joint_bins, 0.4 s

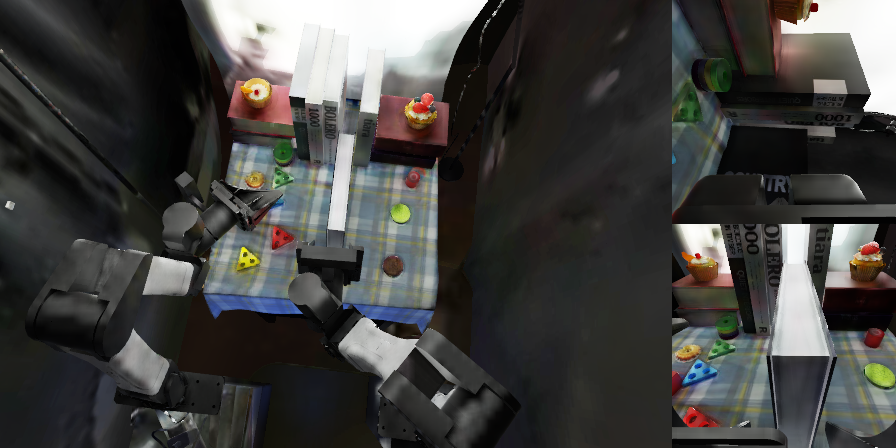R joints 54 98 31 40 49 21, 308 -25 53, 95 3 -30, 3 -100 0, 71. L joints -5 105 26 72 29 -87, 380 93 120, 82 -57 -11, 9 -6 99, 0. Camera 66 -47 866, 34 2 -94, 11 -99 2

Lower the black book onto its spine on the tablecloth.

145 84 149 34 137 158 243 128 128 128 128 128 128 0
